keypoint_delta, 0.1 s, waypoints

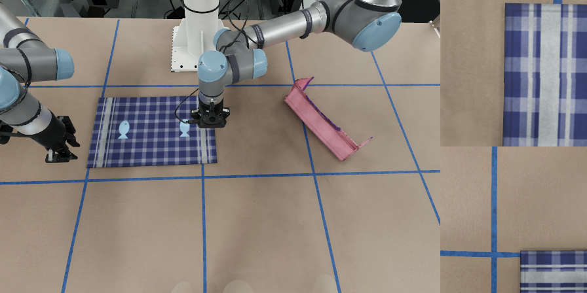R -397 666 280, 0 100 0, -4 0 100, 37. L 2 781 449, -1 100 0, -100 -1 -7, 30. Camera 809, 5 91 41, 100 -5 0

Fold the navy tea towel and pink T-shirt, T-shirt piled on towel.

R502501500501500496500499505 L496469492505500500496500500
